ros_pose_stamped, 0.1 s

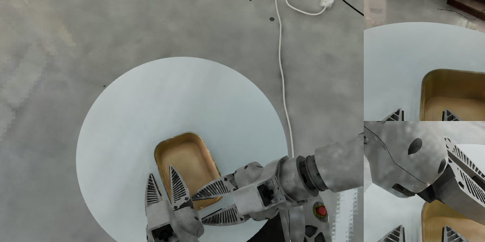R 381 153 46, -17 69 -70, 92 36 14, 39. L 447 236 42, 79 22 -57, 36 -92 15, 38. Camera 328 185 705, 35 2 -94, 2 -100 -1
right_pose: {position: {x: 0.3809, y: 0.1525, z: 0.0457}, orientation: {x: -0.497, y: -0.778, z: -0.267, w: 0.279}}
right_gripper: {position: 0.0387}
left_pose: {position: {x: 0.4470, y: 0.2359, z: 0.0418}, orientation: {x: -0.864, y: -0.196, z: -0.462, w: 0.020}}
left_gripper: {position: 0.0384}

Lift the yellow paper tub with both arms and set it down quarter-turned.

right_pose: {position: {x: 0.3796, y: 0.1568, z: 0.0397}, orientation: {x: -0.497, y: -0.777, z: -0.268, w: 0.279}}
right_gripper: {position: 0.0394}
left_pose: {position: {x: 0.4539, y: 0.2379, z: 0.0384}, orientation: {x: -0.863, y: -0.198, z: -0.465, w: 0.019}}
left_gripper: {position: 0.0396}
